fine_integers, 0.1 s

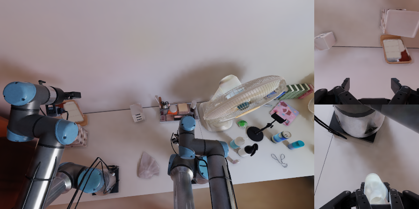R 186 -208 100, 0 0 -100, -31 95 0, 43. L 377 366 437, 49 0 -87, -2 100 -1, 88. Camera -83 -45 1099, 49 -3 -87, -10 -99 -2
18640,-20799,10009,-4970,31000,-73,4269,37670,36598,43737,-279,26252,-53,8759

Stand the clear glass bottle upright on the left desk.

18585,-20165,5819,-5407,30939,-65,245,37672,36599,43740,-278,26252,-52,8760
